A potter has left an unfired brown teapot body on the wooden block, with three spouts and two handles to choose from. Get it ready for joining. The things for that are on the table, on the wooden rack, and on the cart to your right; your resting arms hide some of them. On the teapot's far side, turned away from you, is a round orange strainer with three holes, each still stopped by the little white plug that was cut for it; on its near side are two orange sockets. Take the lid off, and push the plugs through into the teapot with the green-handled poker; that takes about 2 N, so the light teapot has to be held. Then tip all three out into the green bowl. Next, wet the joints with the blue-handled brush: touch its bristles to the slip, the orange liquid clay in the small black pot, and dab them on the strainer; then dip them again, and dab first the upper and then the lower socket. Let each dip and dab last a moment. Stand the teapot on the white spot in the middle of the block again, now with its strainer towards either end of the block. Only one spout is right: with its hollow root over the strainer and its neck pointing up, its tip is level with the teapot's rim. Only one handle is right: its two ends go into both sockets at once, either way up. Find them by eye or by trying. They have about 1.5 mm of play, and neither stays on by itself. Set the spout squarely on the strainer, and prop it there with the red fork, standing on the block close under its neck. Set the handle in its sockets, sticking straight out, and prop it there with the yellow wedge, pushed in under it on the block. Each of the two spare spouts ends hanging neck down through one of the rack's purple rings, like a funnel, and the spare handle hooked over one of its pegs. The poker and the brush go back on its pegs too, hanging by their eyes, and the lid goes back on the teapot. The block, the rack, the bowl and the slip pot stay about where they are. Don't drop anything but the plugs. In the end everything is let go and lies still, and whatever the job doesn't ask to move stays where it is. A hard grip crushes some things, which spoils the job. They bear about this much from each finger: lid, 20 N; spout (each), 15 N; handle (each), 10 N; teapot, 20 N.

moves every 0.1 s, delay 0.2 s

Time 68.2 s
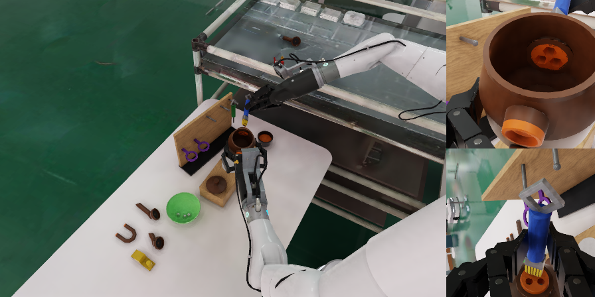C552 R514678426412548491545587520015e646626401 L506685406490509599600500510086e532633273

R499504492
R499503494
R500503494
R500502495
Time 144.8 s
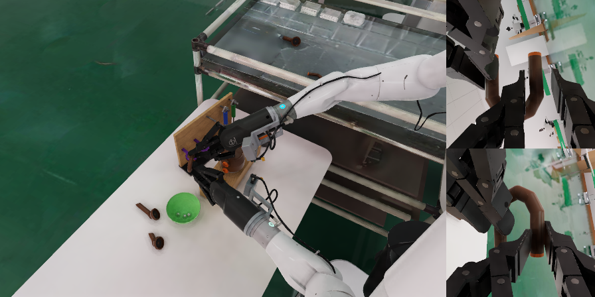C552 R472667376409530472463411526012e621625402 L472676374434509575486596476022e540632255

L509500488
L506500491
L505499493
L506499493
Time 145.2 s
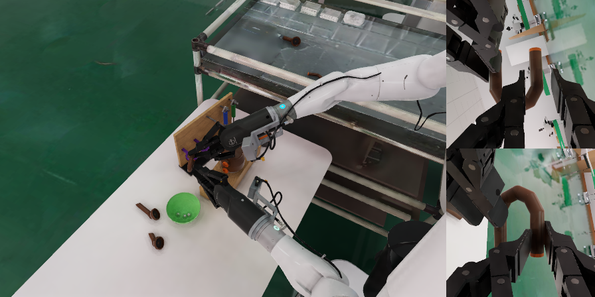C552 R472667376409530472463411526012e621625402 L474675372434509575486596476022e541632253

L506501493
L505500493
L504500494
L505500495
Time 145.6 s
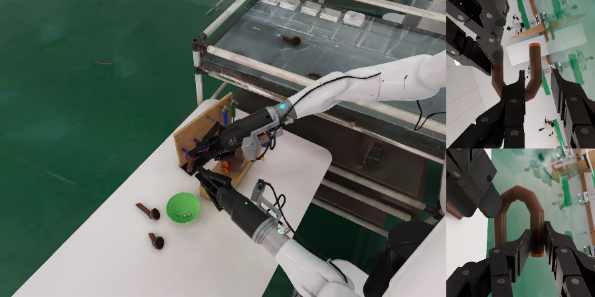C552 R472667376409530472463411526012e621625402 L476675370434509575486596476022e542631251

L505500494
L503500496
L501500498
hold
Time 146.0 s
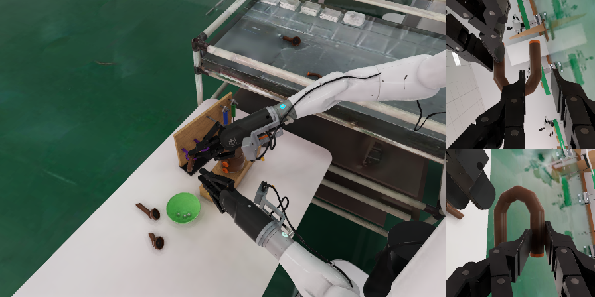C552 R472667376409530472463411526012e621625402 L478675368434509575486596476022e543631250

hold
L500501498
L500501498
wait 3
R501502500
R503505501499501500500
R508513502499504499500
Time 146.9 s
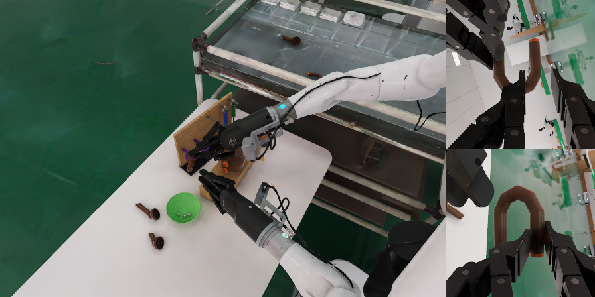C552 R472667376409530472463411526012e621625402 L479675367434509575486596476022e543631249

R513520503499505499500
R517527506499507498500
R519531508498509497500
R514521504499506498500
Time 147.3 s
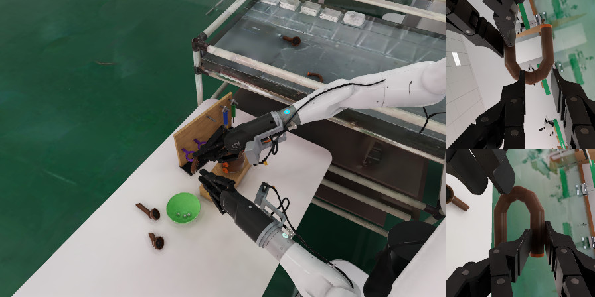C552 R475673378407530477464411529012e625628399 L479675367434509575486596476022e543631249

R514522505499507498500 L499501502
R515524508500509498500 L498501503500501499500
R517527505499509497500 L498500504
R516525505499509497500 L496502508500504495500
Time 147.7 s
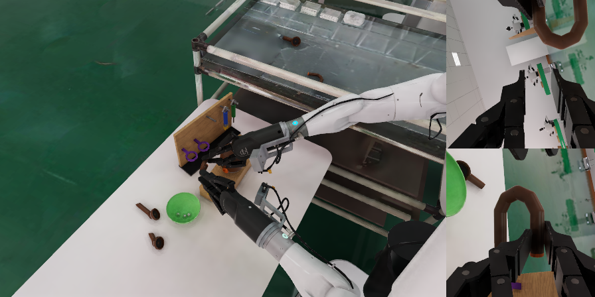C552 R481683381406533488465413534012e632632391 L479675367435509575486596476022e542630249

R517526507500510497500 L494505514500506492500
R512517503500506498500 L493502509500504496500
R509512501499505499500 L495504513500505493500
R509512504500506499500 L495509521499508488500
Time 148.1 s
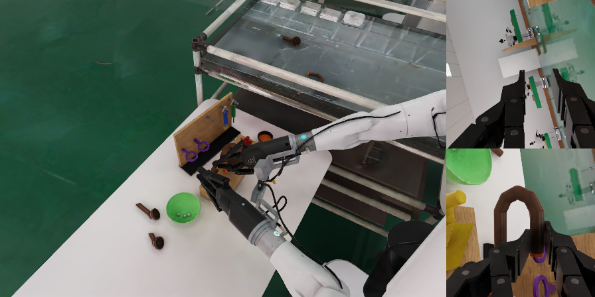C552 R488694384407537499466414539012e637636382 L477676370439513578491597477022e536627248

R508513499499504498500e504503486 L489508524499510486500
R505508499e502501494 L491510525499510485500
R502503501 L493510523497509485500
R501502499 L496509523496508484500
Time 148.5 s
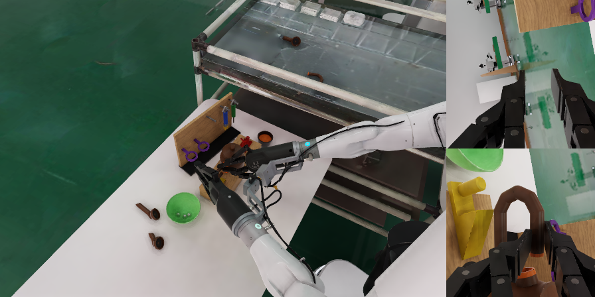C552 R491698385408538505467415542012e639638375 L475679377450522584504597477022e527622247

R500501497 L498508521496507484500
L499507520495506484500
L500508517493505484500
R500500498 L500506514492504485500
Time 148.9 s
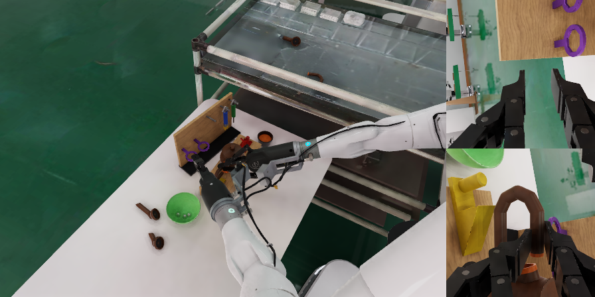C552 R492698386408539505467415541012e639638374 L474684388469538587527592470022e511612252

L502505512490502485500e482484515
L503504512489501485500e484486518
L505501512489498485500
L505500511488498488500
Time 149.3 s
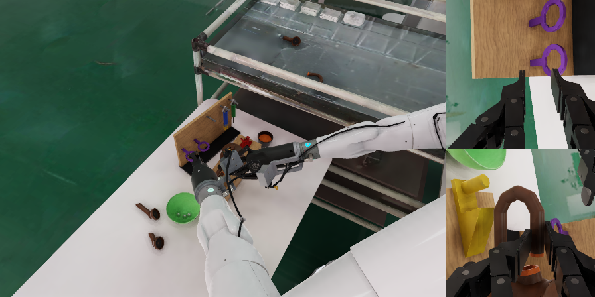C552 R492699385408539505467415542012e639638374 L474688392481552583543581459022e503604257

L506500509487498490500
L507497510488495489500
L508497507487495489500
L509496505487496489500
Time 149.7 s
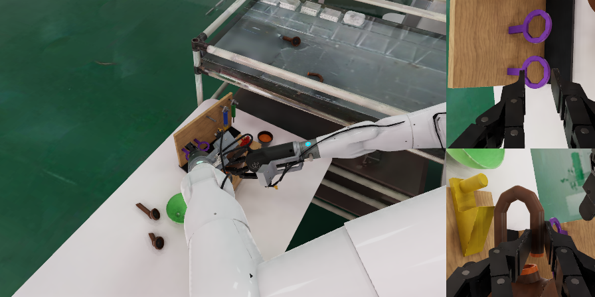C552 R492698386408539505467415541012e639638374 L476690396491571570563559449022e497598269

L511495504487495488500
L513496502487494488500
L513494502488495490500
L512495501489496492500
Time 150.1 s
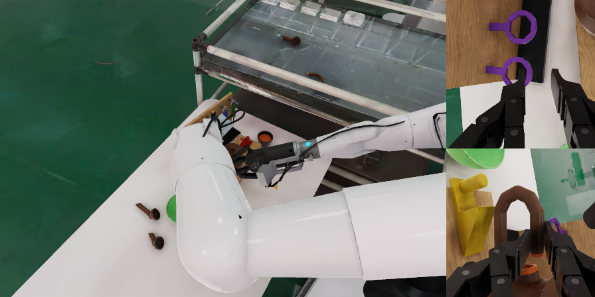C552 R492698386408539505467415541012e639638374 L478690397498584555575537446022e493591285

L510496500492497494500
L510496500493497495500
L509496498492496495500
L508495501494498497500
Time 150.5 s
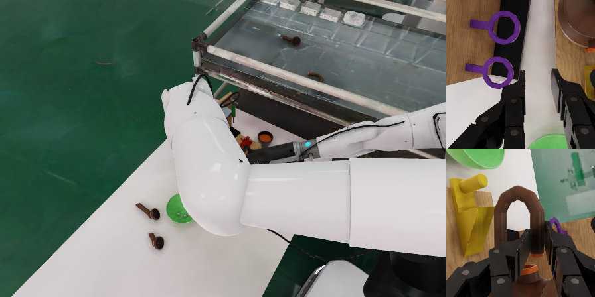C552 R492698386408539505467415541012e639638374 L481689396504590542582521447022e493585299

L506496502496499498500
L505498500497499498500
L504498501
L504498501
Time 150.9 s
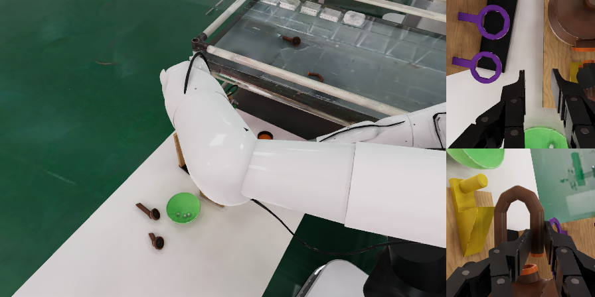C552 R492698386408539505467415541012e639638374 L482688395506593535585513449022e494582307

L502499501
L502499501
L502499501
L502498502
L502498501
L502499501
hold
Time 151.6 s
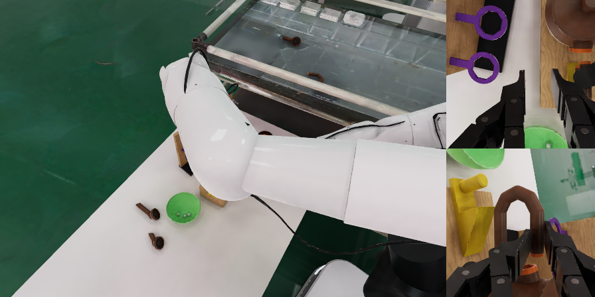C552 R492698386408539505467415541012e639638374 L483688395507594534585512449022e495581309

hold
hold
R500502501500501500500
R500503501
R501507499499502499500
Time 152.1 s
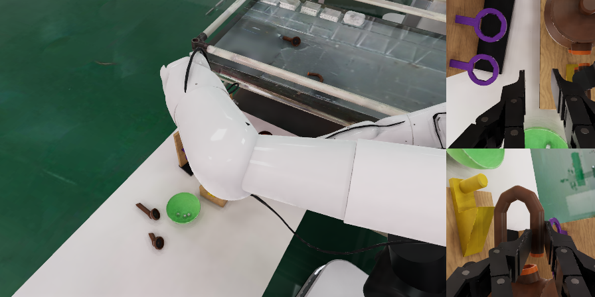C552 R492698386408539505467415541012e639638374 L483688396507594535585512449022e495581309

R502508500
R502508501
R502507500500501500500
R501505498
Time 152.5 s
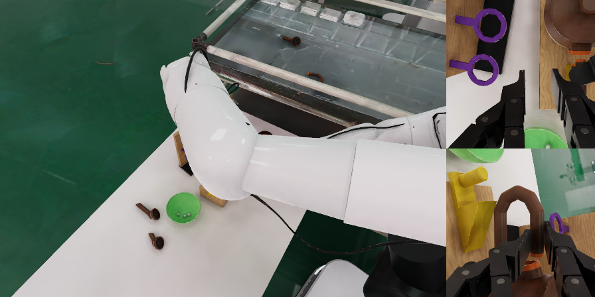C552 R492700387408539507467415542012e639639371 L483688396507594535585512449022e495581309

R501504497e500500499
R500502499
R501502501
R501502501
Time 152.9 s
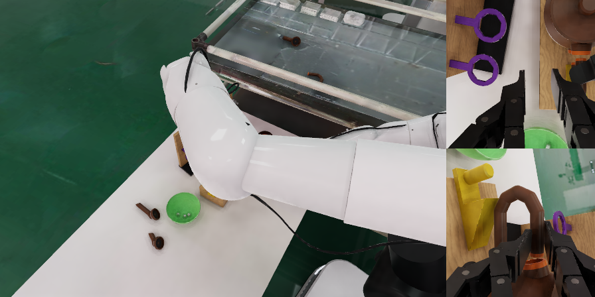C552 R492701387408539508468415541012e638639368 L483688396507594535585512449022e495581309

hold
hold
hold
hold
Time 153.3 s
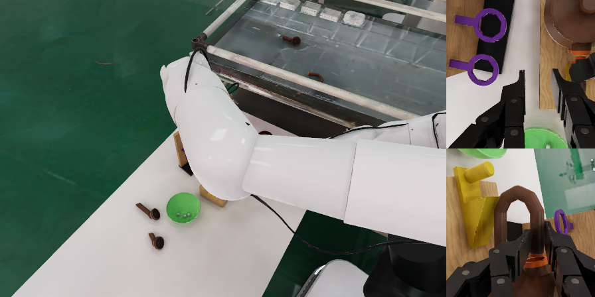C552 R492702387408539508468415542012e638639369 L483688396507594535585512449022e495581309

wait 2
R500499499
R501500500
R501500501501500499500
R502500502
R501499503503500499500
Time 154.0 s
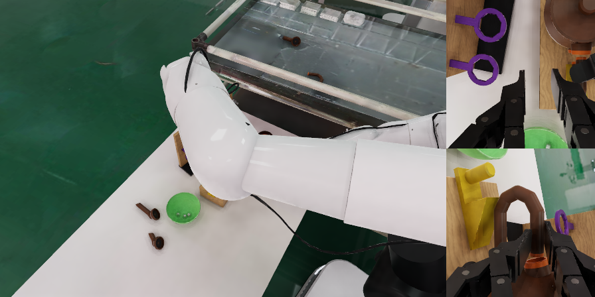C552 R492702387408539508468415542012e638639369 L483688396507594535585512449022e495581309

R501501502503500498500
R500500501504500498500
R500500503504500498500
R501500502
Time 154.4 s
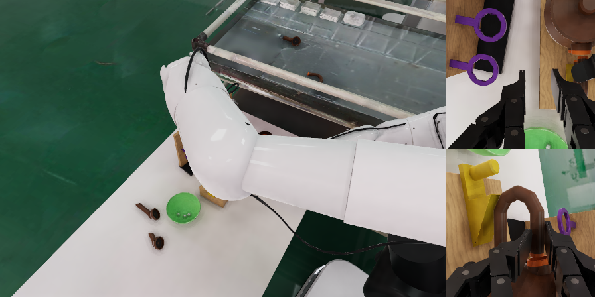C552 R493702387409541509466415539012e639638372 L483688396507594535585512449022e495581309

R501499502502500499500
R501500502503501498500
R500500501503500498500
R500500502503500499500
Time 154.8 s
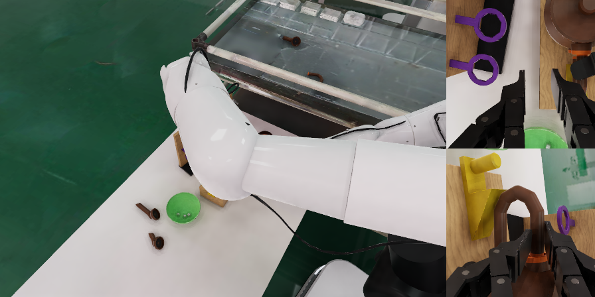C552 R493702388410543511464414536012e639638376 L483688396507594535585512449022e495581309

R501501503502501499500e498498506
R501501500502500498500
R500499500503500498500
R501499503503501499500e497498505
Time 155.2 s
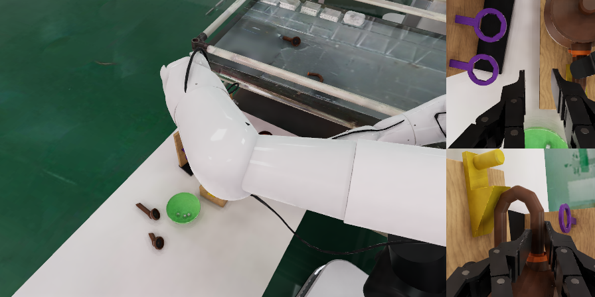C552 R493703388411544512462414533012e637637380 L483688396507594535585512449022e495581309

R501500501503500499500
R500500500503500498500
R500499501503500498500
R501500501503500498500
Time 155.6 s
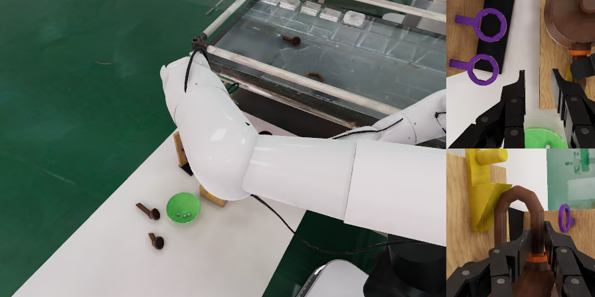C552 R493703388412545514460413530012e636636383 L483688396507594535585512449022e495581309

R502501501
R501500501501501499500
hold
hold
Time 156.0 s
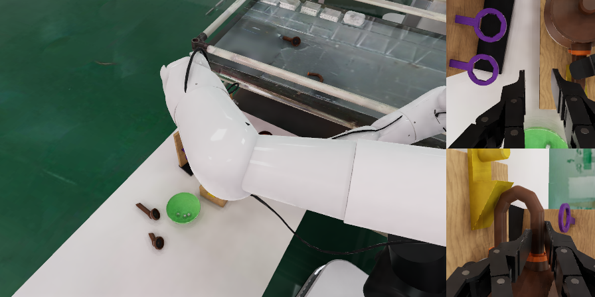C552 R493703388413547516458413526012e634635385 L483688396507594535585512449022e495581309

hold
hold
hold
hold
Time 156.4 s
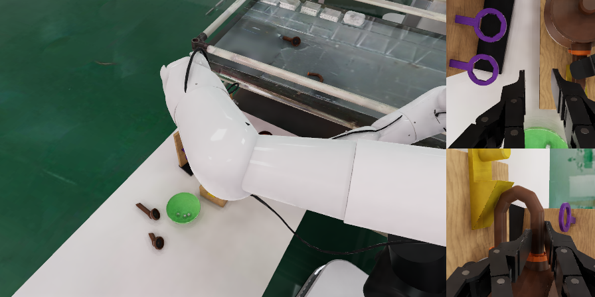C552 R493703388413547516458413526012e634635385 L483688396507594535585512449022e495581309

hold
hold
R500500500500500500513
R500500500500500500513
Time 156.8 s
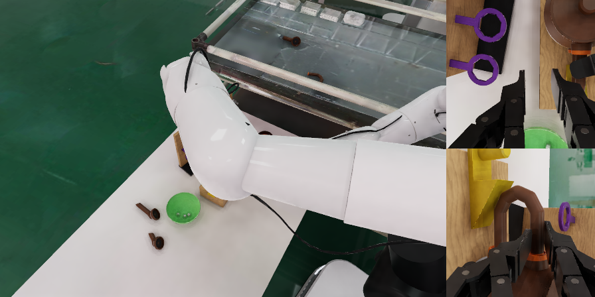C552 R493703388413547516458413526012e634635385 L483688396507594535585512449022e495581309

R500500500500500500509
hold
hold
hold
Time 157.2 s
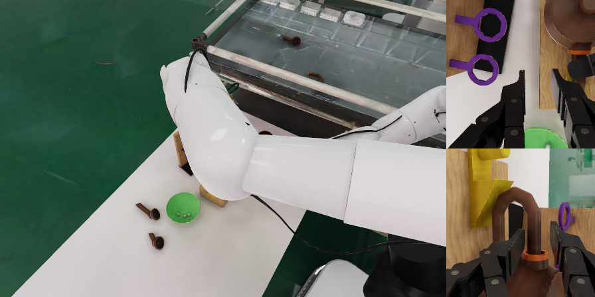C552 R493703388413547516458413526023e634635385 L483688396507594535585512449022e495581309

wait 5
R502499500 L498501498500501500530
R503498499 L496503496500502501530
R507498499500500501500 L491506488500504502520
R510498498500500502500 L488509483500507503505
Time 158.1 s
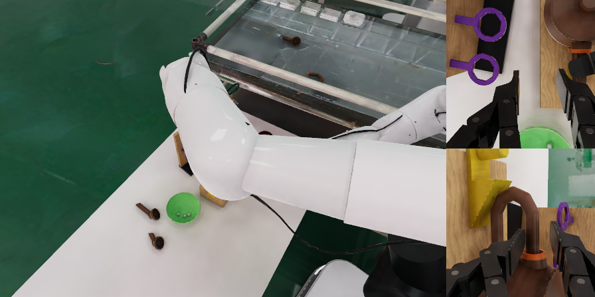C552 R493702389413547517458413526023e635635385 L483688395507594534584513447039e495581308

R510498498501499502500 L484512477500508504500
R509496497501499502500 L483513475501510505500
R507497498 L486510480501507504500
R507498497500500502500e507499502 L486509480501507503500
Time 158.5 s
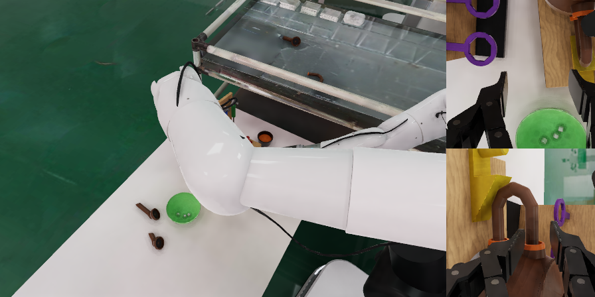C552 R497700388412545517460412525023e639636383 L478692387506594534576517438051e493583303

R507496498e508498503 L484510477501510505500
R509498499502498501500 L481513471500509505500
R506495499500497502500 L482512471500510506500
R503494497501495502500 L482512472501509506500
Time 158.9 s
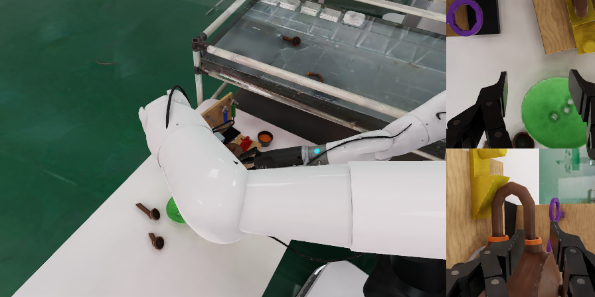C552 R499699387411542516462411525023e642636383 L473696379505594534568522430051e492585296

R502493498502495502500 L482512472501510507500
R501490497502493502500 L482513471500509507500
R499488497502490502500e504491521 L483512472500509508500
R498487499503490502500e502491520 L484512473500509508500
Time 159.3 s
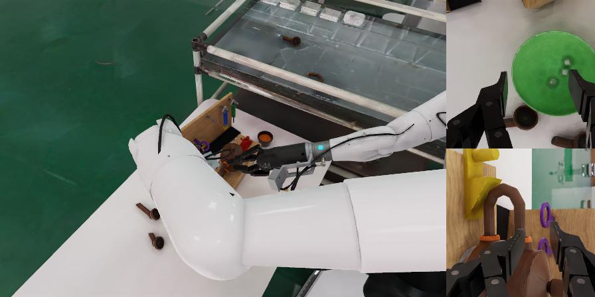C552 R500696386409539511464409522023e646634386 L465702365500594533552528419051e491587284

R499487501505488501500 L484513472499510509500
R500485499503487500500 L483514471499510510500
R499484503503488501500 L486512476499508508500
R500482504504487500500e502497504 L486513475498508509500
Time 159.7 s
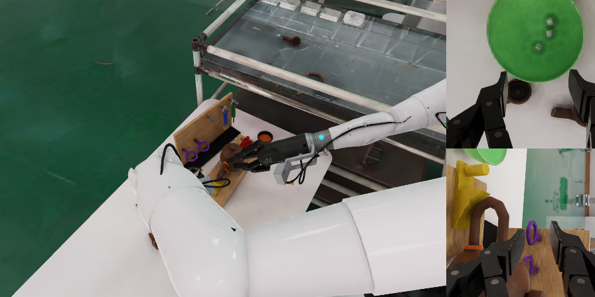C552 R499690384407537498463408514023e647631393 L459707354494594533535533413051e492589274

R502479503503484499500e497491516 L485514475497509512500
R502483502500490499500 L490512479497507509500
R504481509505489498500 L491511481497507509500
R507477508507485496500 L488512480496508512500
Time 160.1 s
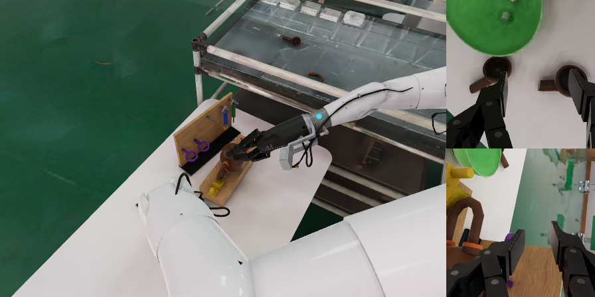C552 R499682386409538483461408502023e646627400 L454713344484594531520534408051e494591266

R508470519509485496500 L490513478495508511500
R511471522511486495500 L492509485496507509500
R510483516507491496500 L495505494498503505500
R510484518508493497500 L498504497499502503500
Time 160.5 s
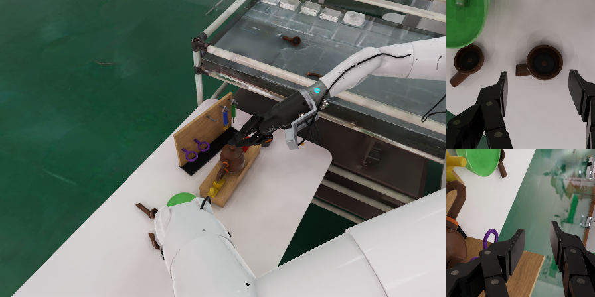C552 R501672389416545469457411485023e642616414 L450718336474592528506531405051e495592261

R515484519509492496500 L499502499499502502500
R513480524510493497500 L500502499
R515484524510494496500
R518485526510494496500 Le503504498
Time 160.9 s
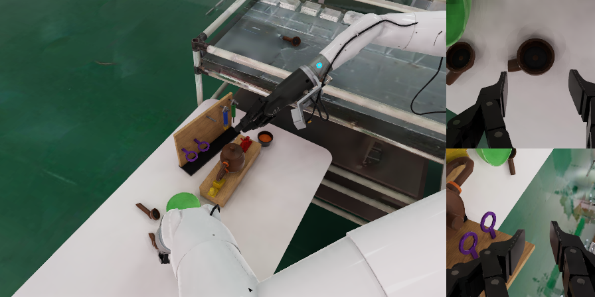C552 R506664396423553466456416469023e640605423 L448719334471592527502529404051e496593260

R519483528511495497500 Le503504498
R520485529510496496500
R521487528510496496500
R521488530510496496500
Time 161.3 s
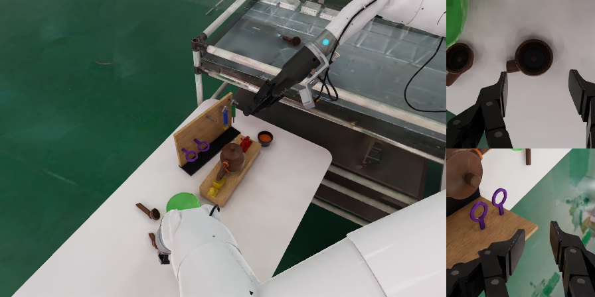C552 R512659405427561468455423456023e640596428 L449719333471592527501529404051e497594260

R514494519507498498500
R514495520506499498500
R519494523508498497500
R522491531510498496500
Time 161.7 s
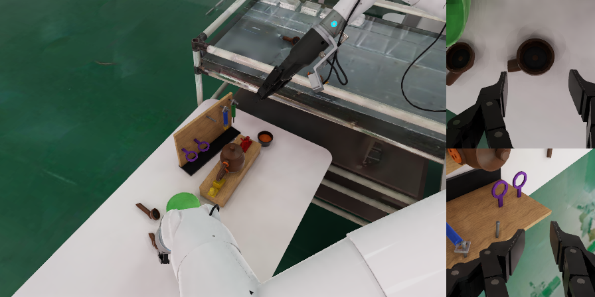C552 R520654416432568473454432443023e641587431 L448719334471592527501529404051e497594260

R515495519506498497500
R515497519506499497500
R520498524508499497500
R523495530510498497500
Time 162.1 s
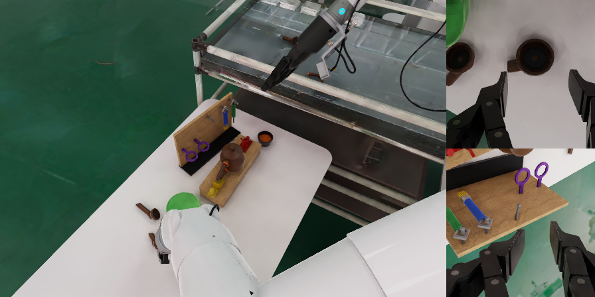C552 R527651425436574479453440435023e643582433 L448719334471592527501529404051e497594260

R516498518506499497500
R516499518505500497500
R521500523507499496500
R525499530509499496500
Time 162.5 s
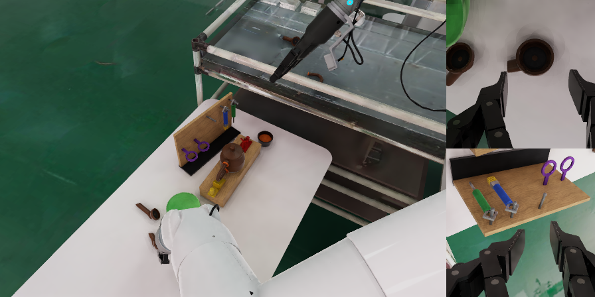C552 R533650433439578485452449429023e646578433 L448719334471592527501529404051e497594260

R516500519506499498500
R517502518506499497500
R521503522507498496500
R525503528509498495500
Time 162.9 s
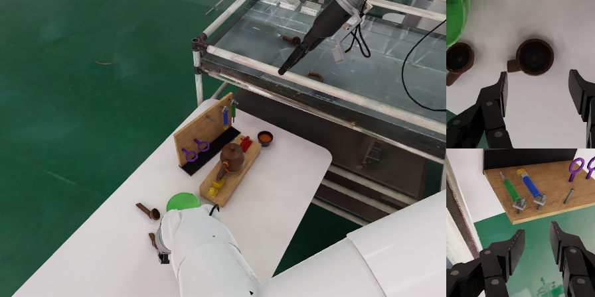C552 R542650442443582493451459423023e649575433 L448719334471592527501529404051e497594260

R517502518505500497500
R517503517505499497500
R522506522507497496500
R527508527507497495500
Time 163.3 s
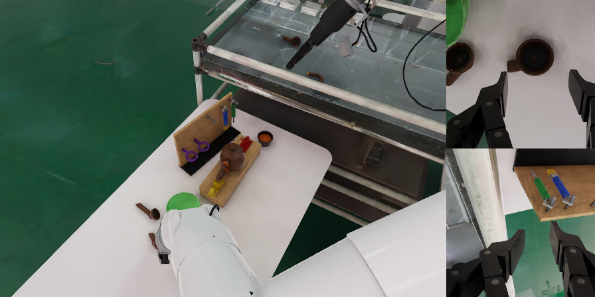C552 R550651451447585500451469418023e651573433 L448719334471592527501529404051e497594260

R517505517504499497500
R517506516503498497500
R522510520505495495500
R528512525505496494500
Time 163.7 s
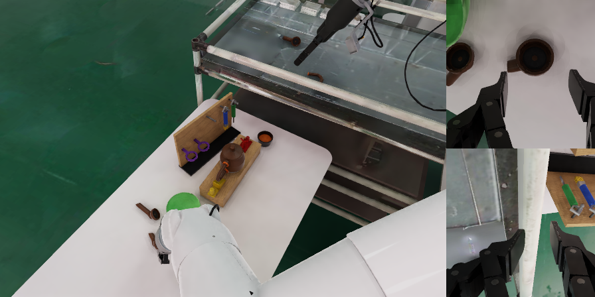C552 R557653459451587505452478415023e653572433 L448719334471592527501529404051e497594260

R516507514503498497500e503493500
R517509514502498497500e503494500
R520512518503494496500
R525516522504494495500
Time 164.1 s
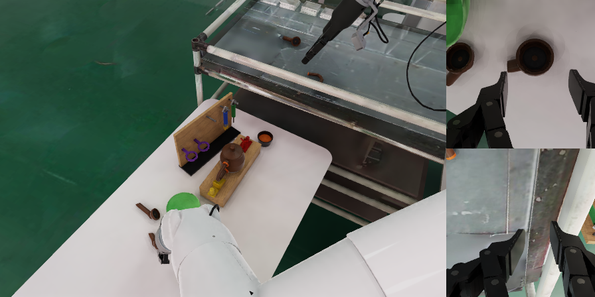C552 R566658467457590508458487410023e653571433 L448719334471592527501529404051e497594260

R515510511502497497500
R515512509501497497500
R518515512502494497500
R519517512502495497500
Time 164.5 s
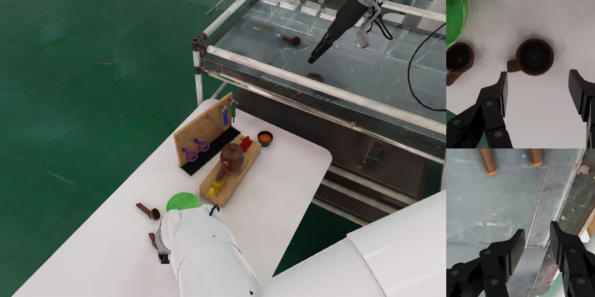C552 R574662473461591509465493407023e653571433 L448719334471592527501529404051e497594260

R512512508501497498500
R509510506501498498500
R508509504501497498500
R508509504501497499500
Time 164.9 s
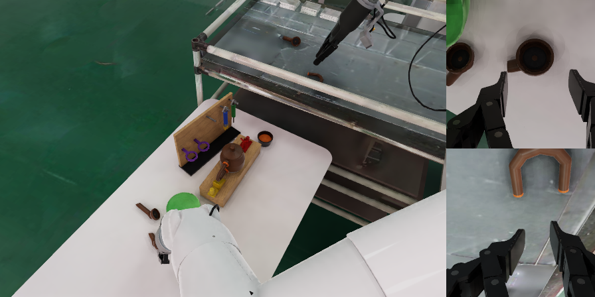C552 R580667477463593509471497404023e653572433 L448719334471592527501529404051e497594260

R507508504501498499500
R505507503
R504505502500499499500
R504505501e499496501
